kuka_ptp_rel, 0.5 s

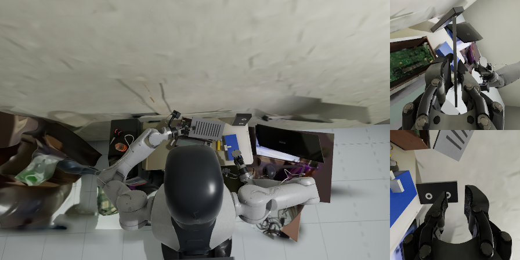R joints -44 -13 -30 -112 -168 56 67, 283 -268 129, 94 34 1, -1 -1 100, 27. L joints 49 -49 -39 -102 -8 -4 -33, 427 -10 232, 29 -90 -32, -53 -42 74, 4. Camera 70 -22 1280, 31 0 -95, -5 -100 -2

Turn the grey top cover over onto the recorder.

R: PTP_REL {A1 -4.84, A2 0.62, A3 5.38, A4 0.05, A5 0.86, A6 -0.23, A7 -2.06}
R: GRIP(26.2)
L: PTP_REL {A1 5.00, A2 -9.65, A3 -1.63, A4 15.69, A5 -11.22, A6 -8.27, A7 -4.94}
L: GRIP(0.0)
